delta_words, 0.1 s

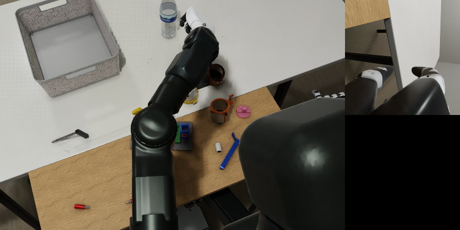R 449 1000 612, -25 49 83, -5 -87 49, 27, tips -21 52 217, -14 94 211, -21 60 145, -42 70 137, -64 81 133. L 62 817 673, -6 99 16, 24 -14 96, 69, tips 22 71 187, 15 157 183, 26 99 132, 45 106 120, 66 117 112. Camera 1107, 0 88 48, 100 0 0

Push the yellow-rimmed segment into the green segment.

R right 0 tipaway 0 open 8t500501500 L right 9 down 41 away 2 tipaway 4 cw 4 tipleft 7 open 7t500500500i500499500
